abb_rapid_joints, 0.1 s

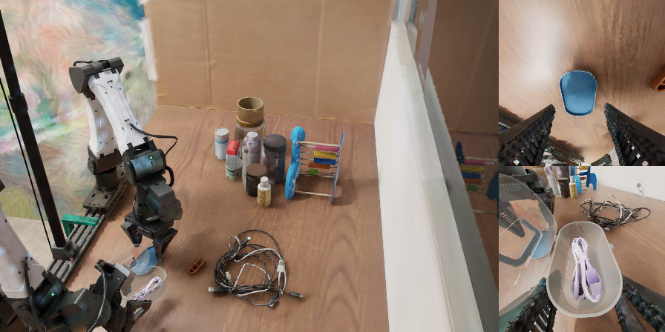R joints -5 81 8 23 -55 -44, 226 -133 61, 44 78 -45, 87 -50 -1, 56. L joints -42 99 55 -42 9 -111, 196 33 43, -6 -15 -99, 93 -38 0, 66. Camera 579 -765 914, -13 80 -59, 99 17 0
T_ROB_R: MoveAbsJ [-4.6,81.0,7.5,23.2,-55.0,-43.7], vmax, fine, tool0;
T_ROB_R: g_MoveTo 55.9;
T_ROB_L: MoveAbsJ [-41.8,98.8,54.9,-42.4,9.4,-111.4], vmax, fine, tool0;
T_ROB_L: g_MoveTo 65.6;

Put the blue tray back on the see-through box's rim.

T_ROB_R: g_MoveTo 45.5;
T_ROB_L: MoveAbsJ [-42.4,100.0,55.1,-42.5,9.0,-112.7], vmax, fine, tool0;
T_ROB_L: g_MoveTo 66.4;
